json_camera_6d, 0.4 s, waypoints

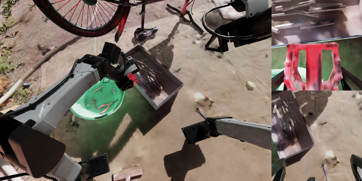R 292 -164 332, -8 -9 99, 95 -30 5, 98. L -42 -53 543, 43 14 89, 52 77 -37, 73. Camera 687, -7 -38 -92
{"right": {"position": [0.292, -0.164, 0.332], "rotation": [-0.298, -0.949, -0.107, 0.951, -0.304, 0.052], "gripper": 0.098}, "left": {"position": [-0.042, -0.053, 0.543], "rotation": [0.737, -0.626, -0.254, 0.523, 0.767, -0.372], "gripper": 0.073}}

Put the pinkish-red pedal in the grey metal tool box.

{"right": {"position": [0.292, -0.164, 0.332], "rotation": [-0.298, -0.949, -0.108, 0.951, -0.304, 0.052], "gripper": 0.098}, "left": {"position": [0.021, -0.072, 0.540], "rotation": [0.724, -0.631, -0.279, 0.536, 0.768, -0.350], "gripper": 0.032}}
